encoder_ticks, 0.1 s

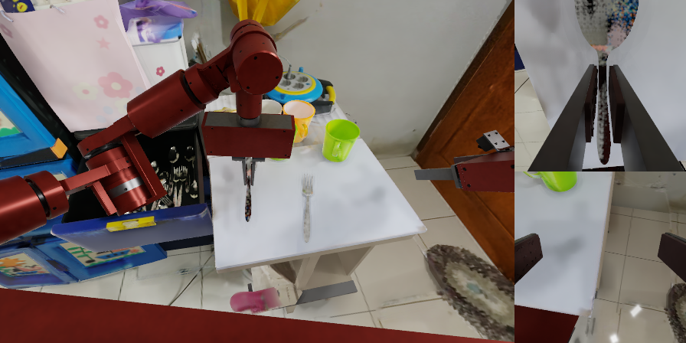R joints 156 -70 -82 -115 49 141 4, 467 -329 129, 58 27 -77, 42 -91 0, 94. L joints -156 -114 147 -68 -48 118 -78, 463 60 57, 2 3 -100, 6 -100 -3, 8. Torso joints 589. Base. Head 6 49. Camera 109 7 493, 65 6 -75, 9 -100 0
3822,1249,1114,735,2606,3657,2092,94,273,746,3722,1275,1507,3393,1157,8,589,0,0,2048,2113,2600

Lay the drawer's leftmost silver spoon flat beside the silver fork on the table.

3822,1249,1114,735,2606,3657,2092,94,260,743,3801,1292,1449,3312,1111,2,589,0,0,2048,2113,2600
